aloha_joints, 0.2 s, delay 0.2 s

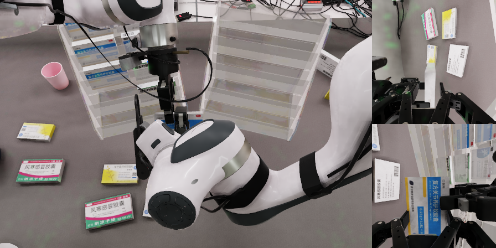R joints 30 27 48 -116 -82 112 36, 327 29 199, 76 -2 -65, 65 0 76, 75. L joints -38 31 -2 -88 -27 89 -125, 347 63 222, -64 -8 -76, 77 0 -64, 50. Camera -23 2 799, 52 3 -86, 0 -100 -4
[-0.669, 0.541, -0.027, -1.538, -0.478, 1.555, -2.174, 0.57, 0.531, 0.475, 0.832, -2.020, -1.430, 1.951, 0.623, 0.85]

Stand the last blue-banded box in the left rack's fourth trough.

[-0.661, 0.556, -0.029, -1.523, -0.483, 1.544, -2.134, 0.20, 0.531, 0.476, 0.832, -2.019, -1.432, 1.951, 0.623, 0.85]
